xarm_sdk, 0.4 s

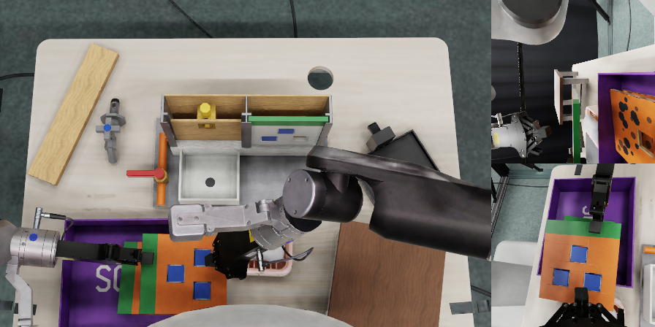R 232 48 161, -22 57 -79, 98 12 -18, 0. L 239 155 124, -9 -97 -22, 0 22 -98, 8. Camera 145 -1 1092, 25 0 -97, -1 -100 0
right.set_servo_cartesian([232.4, 48.0, 160.6, -167.4, -35.9, 89.6])
right.set_gripper_position(0)
left.set_servo_cartesian([239.3, 155.5, 124.1, -102.5, -1.0, 175.2])
left.set_gripper_position(98)

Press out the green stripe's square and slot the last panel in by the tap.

right.set_servo_cartesian([224.1, 96.1, 141.2, -173.1, -33.1, 90.4])
left.set_servo_cartesian([238.5, 197.4, 119.6, -104.9, -1.0, 176.5])
left.set_gripper_position(0)
